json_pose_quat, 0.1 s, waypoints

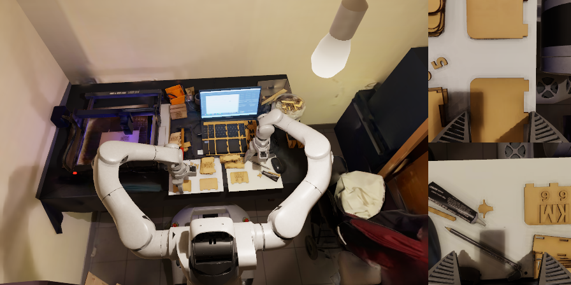R 500 -272 81, -1 0 -100, 3 100 0, 102. L 402 150 17, 0 0 -100, -100 0 0, 72. Camera -165 7 1399, 52 -3 -86, -7 -100 0
{"right": {"position": [0.500, -0.272, 0.081], "rotation": [0.004, -0.016, -1.000, 0.000], "gripper": 0.102}, "left": {"position": [0.402, 0.150, 0.017], "rotation": [0.002, 0.707, -0.707, 0.000], "gripper": 0.072}}

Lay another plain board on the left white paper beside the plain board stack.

{"right": {"position": [0.500, -0.273, 0.082], "rotation": [0.004, -0.015, -1.000, 0.000], "gripper": 0.104}, "left": {"position": [0.401, 0.149, 0.017], "rotation": [0.003, 0.709, -0.705, 0.000], "gripper": 0.076}}
